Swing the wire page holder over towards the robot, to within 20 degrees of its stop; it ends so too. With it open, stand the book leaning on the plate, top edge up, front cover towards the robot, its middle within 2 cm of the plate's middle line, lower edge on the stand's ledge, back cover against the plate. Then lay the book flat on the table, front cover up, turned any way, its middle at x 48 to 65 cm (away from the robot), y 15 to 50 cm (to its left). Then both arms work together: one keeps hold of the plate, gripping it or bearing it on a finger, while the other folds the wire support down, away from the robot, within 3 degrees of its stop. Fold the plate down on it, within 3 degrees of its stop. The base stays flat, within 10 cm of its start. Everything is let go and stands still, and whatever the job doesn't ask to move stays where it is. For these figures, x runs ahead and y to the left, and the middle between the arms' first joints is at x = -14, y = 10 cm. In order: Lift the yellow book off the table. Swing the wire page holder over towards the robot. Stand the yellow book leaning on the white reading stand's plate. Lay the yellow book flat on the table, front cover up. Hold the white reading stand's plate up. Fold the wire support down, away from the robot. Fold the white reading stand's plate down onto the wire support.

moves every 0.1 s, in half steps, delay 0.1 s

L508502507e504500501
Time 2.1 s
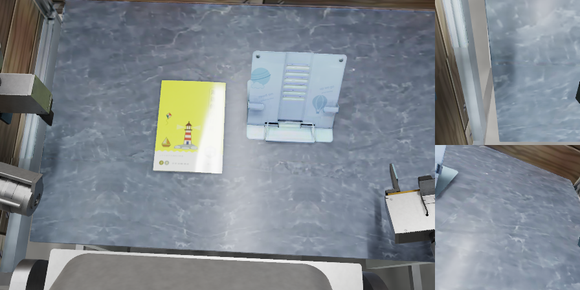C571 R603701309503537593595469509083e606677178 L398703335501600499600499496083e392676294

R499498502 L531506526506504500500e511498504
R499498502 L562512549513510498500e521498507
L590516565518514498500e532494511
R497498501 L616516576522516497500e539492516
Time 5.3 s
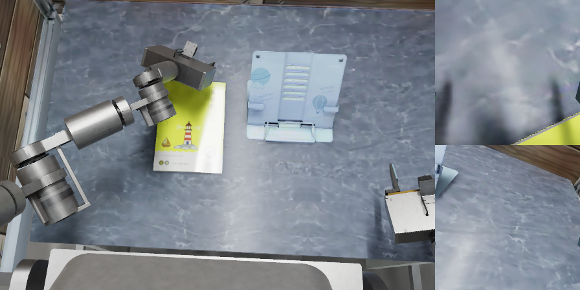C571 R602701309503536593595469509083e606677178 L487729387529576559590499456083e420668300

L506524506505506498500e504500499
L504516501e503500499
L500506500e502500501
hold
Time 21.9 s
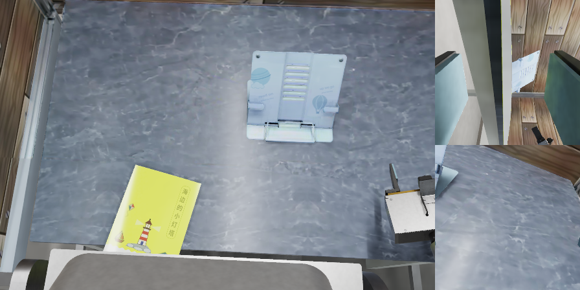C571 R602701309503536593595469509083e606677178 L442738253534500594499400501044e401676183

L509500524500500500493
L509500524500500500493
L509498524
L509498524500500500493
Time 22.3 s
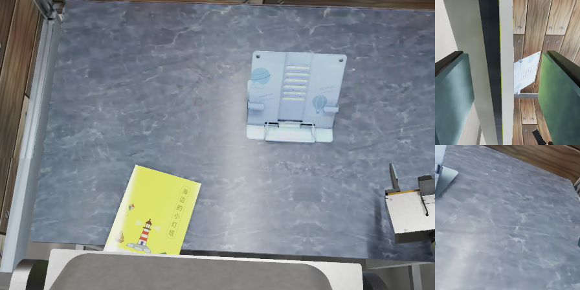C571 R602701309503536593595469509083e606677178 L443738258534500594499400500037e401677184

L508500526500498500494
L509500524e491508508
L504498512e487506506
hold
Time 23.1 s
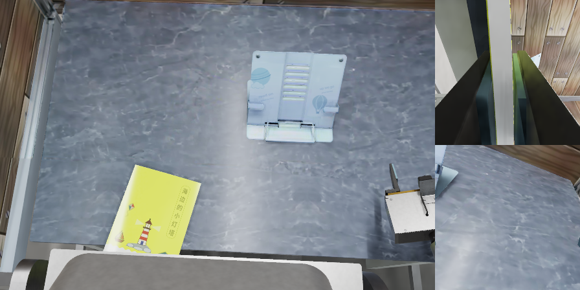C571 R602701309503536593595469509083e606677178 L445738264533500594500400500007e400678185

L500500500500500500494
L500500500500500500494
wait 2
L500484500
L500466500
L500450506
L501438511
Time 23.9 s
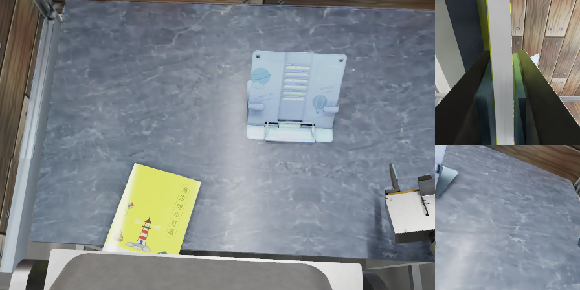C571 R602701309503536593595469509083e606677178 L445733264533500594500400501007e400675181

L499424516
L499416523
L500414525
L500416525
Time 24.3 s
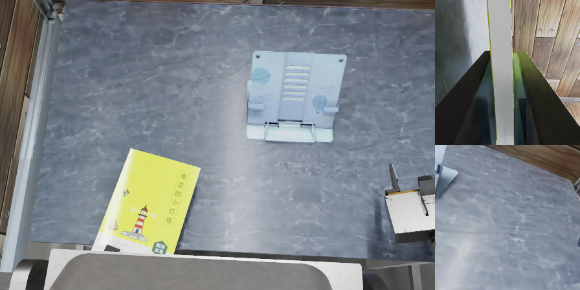C571 R602701309503536593595469509083e606677178 L446717269534500594500400501007e398665173

L500452513e489476483
L498490499e491496497
hold
hold
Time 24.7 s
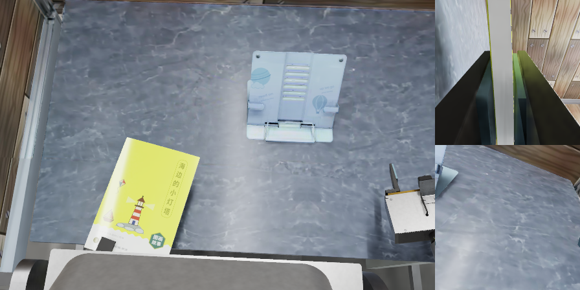C571 R602701309503536593595469509083e606677178 L446709271533501594499400501007e397660169

hold
R501502503e501504504
R501510511498504506500e499512515
R497522520494508513500e495524528
R492532529490512516500e490532541
R485538537489512520500e488540555
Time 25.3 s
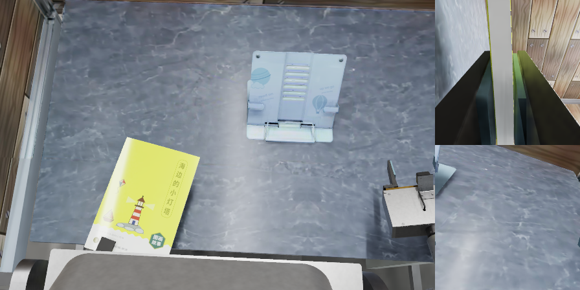C571 R602705312505540591597475506083e605681182 L446708271534500594499400501007e397660169

R474542544485512525500e486542567
R462546548483512526500e485544581
R448546552481510525500e483542592
R438542553477508524500e480538601
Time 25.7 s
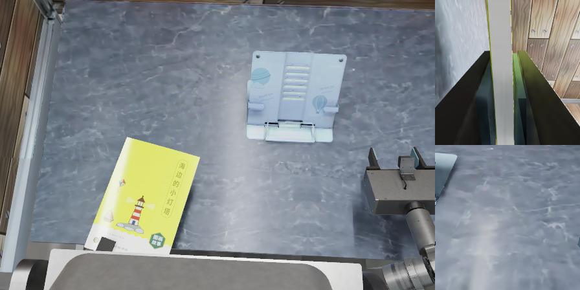C571 R596716321505553585600494498083e602689198 L446708271534500594499400501007e397660169

R426536551473504523500e479532609
R418526548474500521500e479524616
R416516541473496516500e479514616
R417506533471494509500e479504617
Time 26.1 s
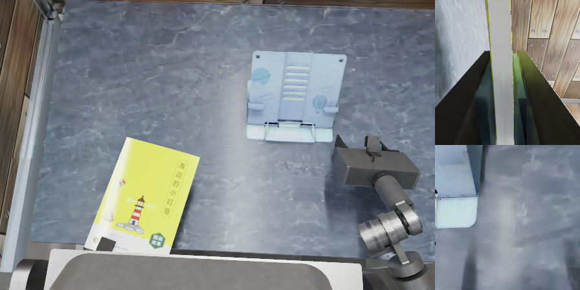C571 R580724330497570571599510495083e597696221 L446708271533500594499400501007e397660169

R423496527473492504500e479496617
R432486519475490500500e481486610
R446480511474490495500e481480604
R458474507480490491500e481476593
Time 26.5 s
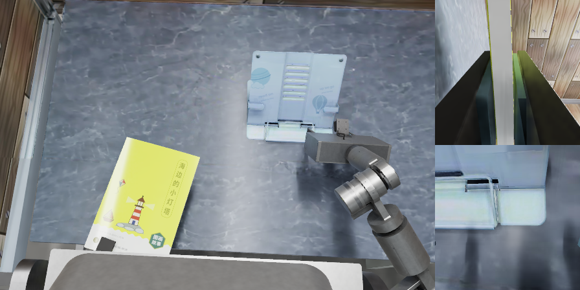C571 R564724333491585553599511499083e593695245 L446708271533500594499400501007e397660169

R469470504482492490500e485472581
R480472502485494488500e487472569
R489474502489494490500e488476553
R494482500492496493500e491482537
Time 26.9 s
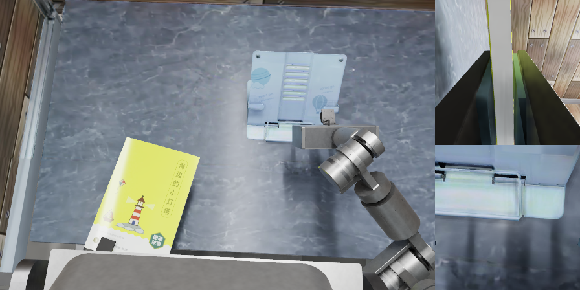C571 R558719333495592540600503504083e590689262 L446708271533500594499400501007e397660169

R497488501496498494500e495490521
R499494502e497496508
hold
hold
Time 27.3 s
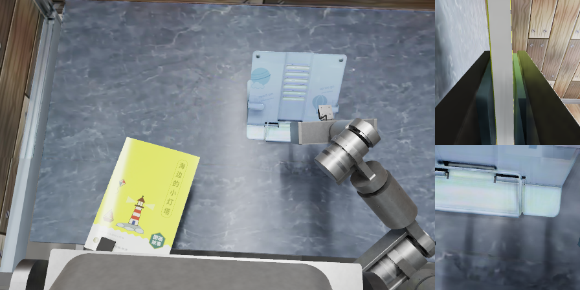C571 R557717334498593537600500505083e589687266 L446708271533500594499400501007e397660169

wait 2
R499506502498500499500e501498503
R499522508491496497500e502492513
R503540516482494496500e501484528
R507550522477496494500e502476539
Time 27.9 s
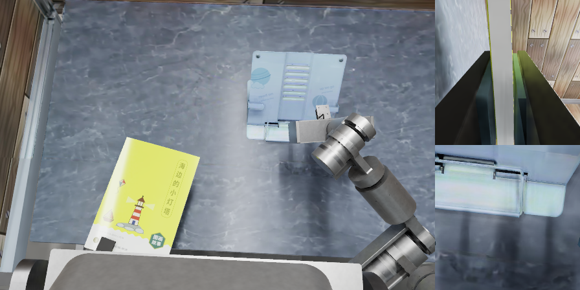C571 R557721334499595532600499508083e589686269 L446708271533500594499400501007e397660169

R512554519472496495500e502470545
R516550516473498499500e502470543
R514538513477502500500e502470539
R514528509481502500500e500474532
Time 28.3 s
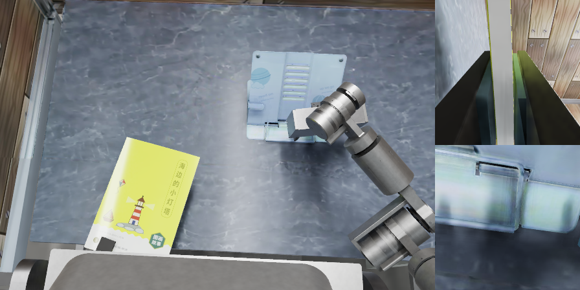C571 R559732338500599512599498510083e589680277 L446708271533500594499400501007e397660169

R509514505489502502500e500484519
R503504503e500494506
hold
hold
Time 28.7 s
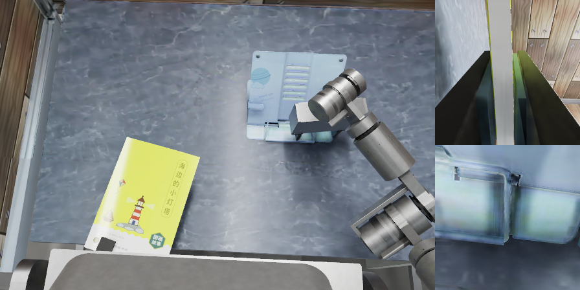C571 R561735339499600505600500509083e589677281 L446708271533500594499400501007e397660169

hold
hold
R500500500500500500460
R500500500500500500460
R500500500500500500465
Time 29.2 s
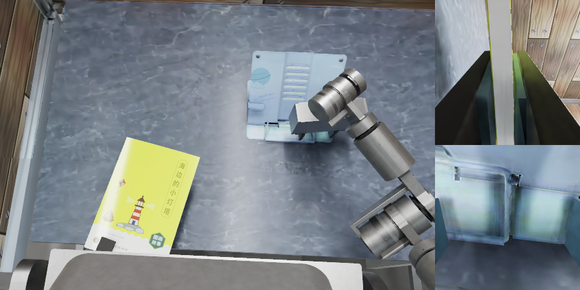C571 R561735339499600505600500509058e589677281 L446708271533500594499400501007e397660169

R500500500500500500483
R500500500500500500492
hold
hold
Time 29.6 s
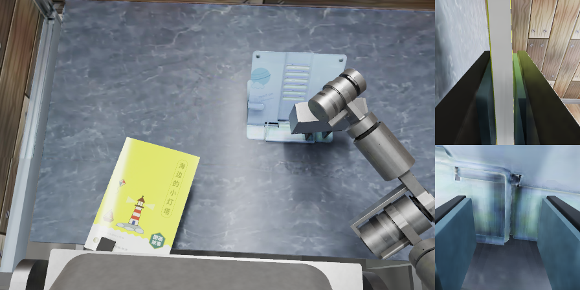C571 R561735339499600505600500509035e589677281 L446708271533500594499400501007e397660169

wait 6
R500502500
R500504500
hold
R500504500
R500506500e513496505
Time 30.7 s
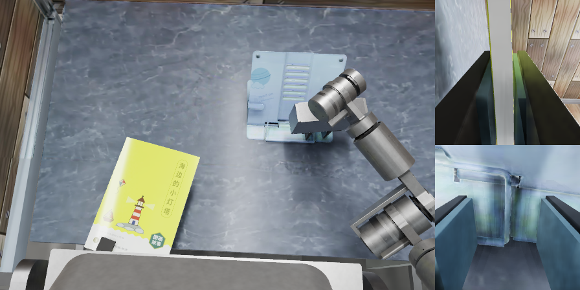C571 R561735339499600505600500509034e589677281 L446708271533500594499400501007e397660169

R500504500e514494507
R504504499
R502506501
R500504500
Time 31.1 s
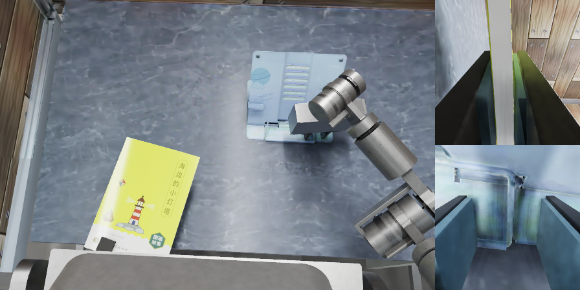C571 R560736339498600505600501509034e591676282 L446708271533500594499400501007e397660169

R500504500
R500506500
hold
R500504500
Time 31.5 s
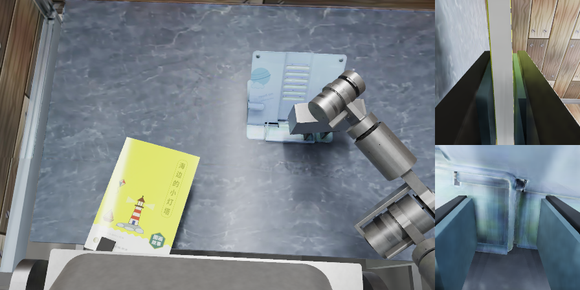C571 R560737339498600505600501509034e591676282 L446708271533500594499400501007e397660169

R500506500e511494506
R500504500e513494506
R504504501
R500500500
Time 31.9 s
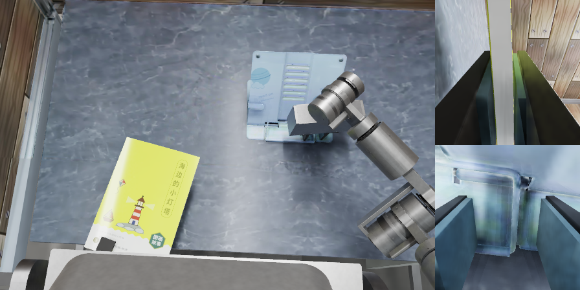C571 R560738339498600505600501509034e592676282 L446708271533500594499400501007e397660169

R500500500
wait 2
R502498501
R502496501
R502498501500500500495
R500500500500500500495
R500500500500500500493
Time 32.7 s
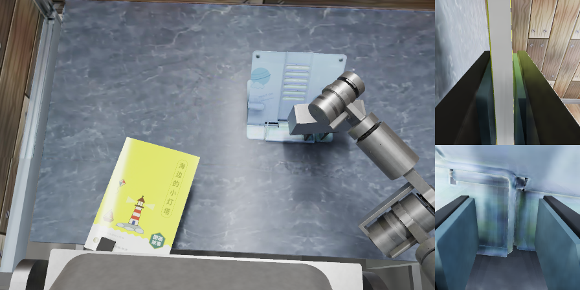C571 R560738339498600505600501509031e592676282 L446708271533500594499400501007e397660169

R500500500500500500493
R500500500500500500493
R500500500500500500493
R500500500500500500493
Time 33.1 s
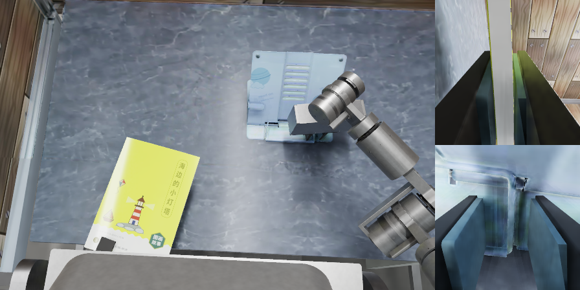C571 R560738339498600505600501509022e592676282 L446708271533500594499400501007e397660169

R500500500500500500493
R500500500500500500493
R500500500500500500493
R500500500500500500494
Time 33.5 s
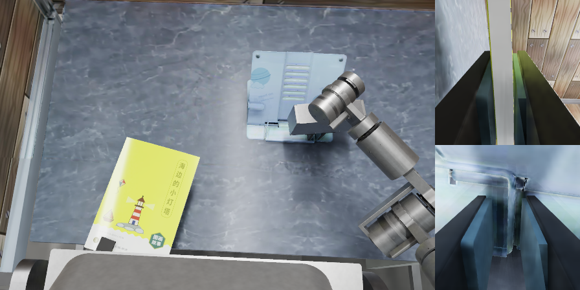C571 R560738339498600505600501509013e592676282 L446708271533500594500400501007e397660169

R500500500500500500495
R500500500500500500495
R500500500500500500495
hold
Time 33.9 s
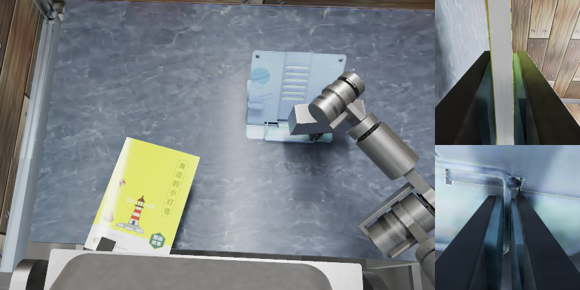C571 R560738339499600505600501509004e592676282 L446708271533500594500400501007e397660169

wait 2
R500500500500500500506
hold
R495500490500508500500
R488500479500514500500
R489500482500512500500
R489500482500512500500
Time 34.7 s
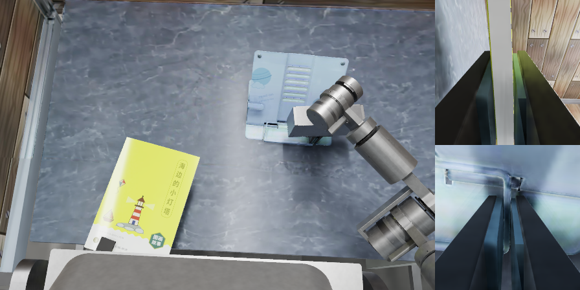C571 R559738337500600505600500503004e592677280 L446708271533500594500400501007e397660169

R489500477500516500500
R489500483500512500500
R489502483500512500500e503502497
R486502478500518500500e503506492
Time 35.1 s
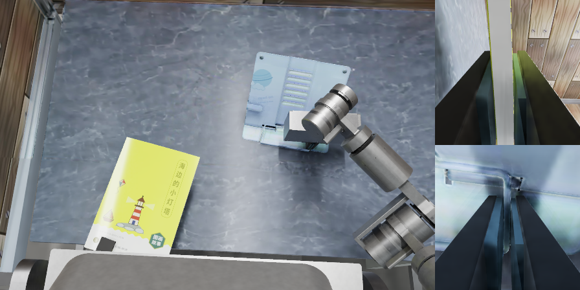C571 R557738333500600505600500493004e591679278 L446708271533500594500400501007e397660169

R491500482500512500500
R489500483500512500500
R486500478500516500500
R487500483499514502500
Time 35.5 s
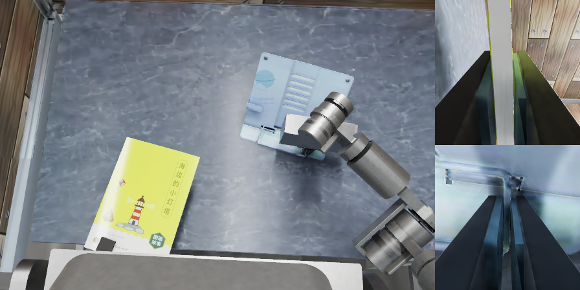C571 R555738329501600505598500482004e590681276 L446708271533500594500400501007e397660169

R487500483500514500500
R486500478500518500500
R487500483499512502500e503502499
R494498494515504493500e512506489
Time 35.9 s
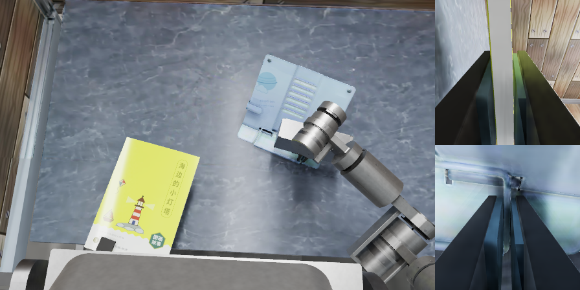C571 R552738324501600505596500471004e588683273 L446708271533500594500400501007e397660169

R503496499530500485500
R499494496532500486500
R498496495532500486500
R496498492531500483500
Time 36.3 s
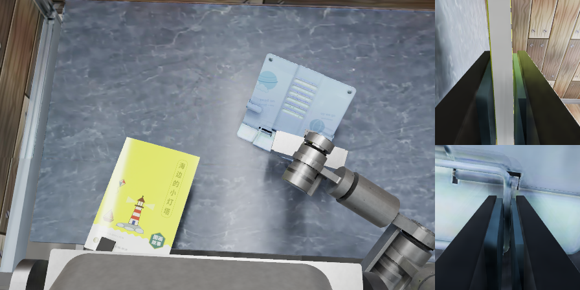C571 R551736324511596526595498469004e589686267 L446708271533500594500400501007e397660169

R499496491531500483500
R496498492532500486500
R498498493532500486500
R498498493532500486500
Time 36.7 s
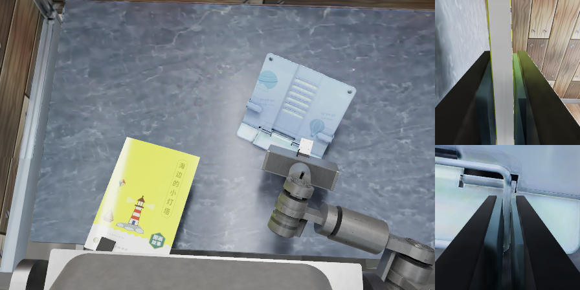C571 R551735324522584550595494468004e589690260 L446708271533500594500400501007e397660169

R496496492533500484500
R495498490533500484500
R496500492532500486500
R498498493533500484500
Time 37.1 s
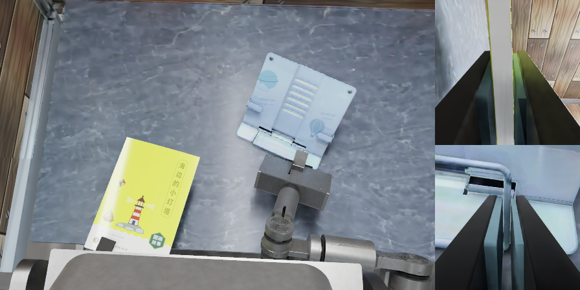C571 R551733323531565569594491466004e587692254 L446708271533500594500400501007e397660169

R498498493533500484500
R498500495518500491515
R499502497503500499515
R500500500500500500507
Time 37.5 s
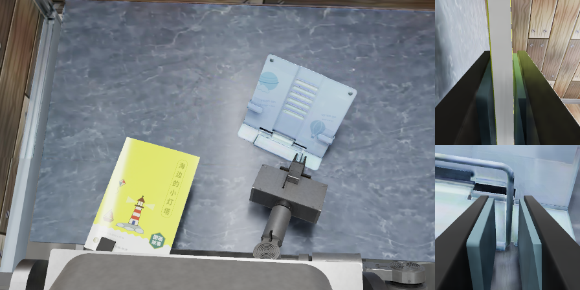C571 R550734321536549580593489465015e585692251 L446708271533500594500400501007e397660169

hold
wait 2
R496490488
R491480478
R491472484487500508500
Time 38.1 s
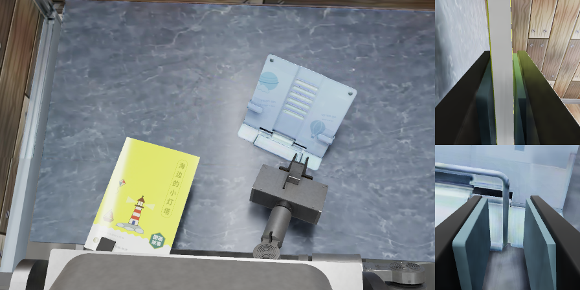C571 R550732320536548580593489464019e585692251 L446708271533500594500400501007e397660169

R496464494472500514500
R497460501470500515500
R497460503469500517500
R494468511470502519507
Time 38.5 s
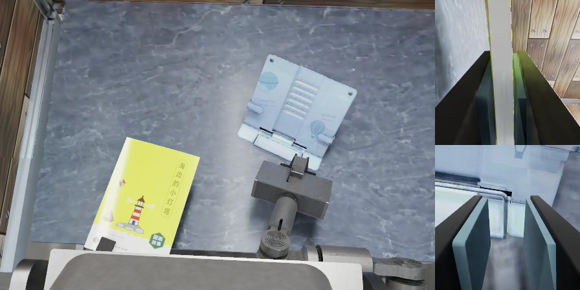C571 R549725318531566568594490467019e585692254 L446708271533500594500400501007e397660169

R496480518470506519507
R496486518476506515509e489480545
R496488518483506511507e495482540
R499492516486504510500
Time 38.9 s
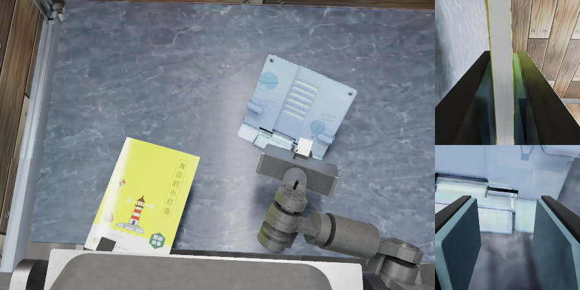C571 R548721321524583551594495465031e582688261 L446708271533500594500400501007e397660169

R499492515489504509500
R499494510489504507508
R499494510489502507508
R499494510489502507500e506484532
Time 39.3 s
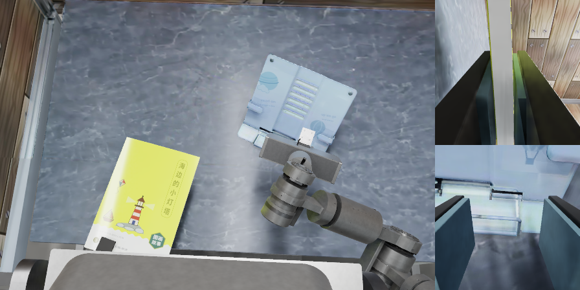C571 R548719323520588542593497463038e581686266 L446708271533500594500400501007e397660169

R499494508490502505500e508482532
R502494511492502504500
R499496508494502504500
R501498504495502502500
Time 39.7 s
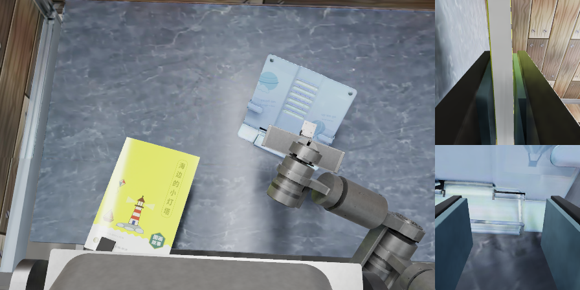C571 R548719325517592535592498462039e582683271 L446708271533500594500400501007e397660169

R499498504495502502507e510488520
R498498506494502504507e513486524
R502496507494502504500
R502496507495502502500
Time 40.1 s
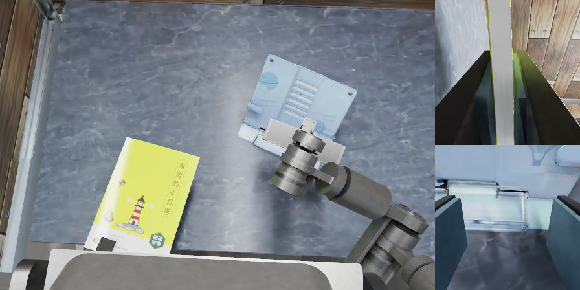C571 R547718326514594531592499461046e583681275 L446708271533500594500400501007e397660169

R500498506495502502500
R499498504494502504500
R499498504494500504500e512486519
R500498506495500502500e516484522
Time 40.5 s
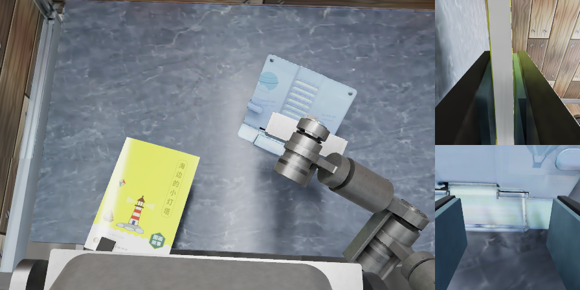C571 R547718327512596526591500460046e583679277 L446708271533500594500400501007e397660169

R504496508495502502500
R501496504494502504500
R499498504
hold
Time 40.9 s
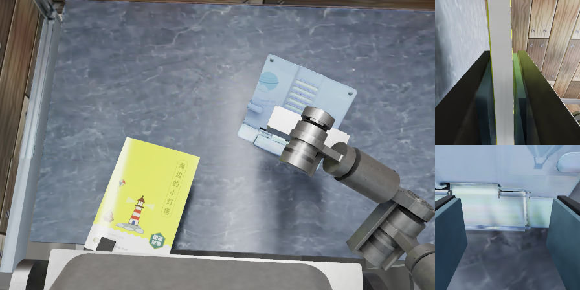C571 R548717328510597523591500459046e585677280 L446708271533500594500400501007e397660169

Re506492508
Re506492508
hold
hold
